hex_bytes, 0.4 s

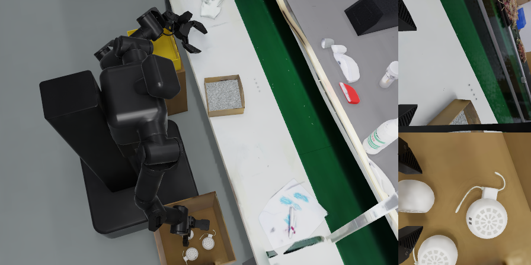R -62 2095 268, 4 99 -12, -10 -11 -99, 82. L 33 1604 1152, 79 59 -17, -27 9 -96, 108. Camera 1721, 0 92 38, 100 0 0

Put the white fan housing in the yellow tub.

8017FA8327FE8037F39C7800800800800800800000
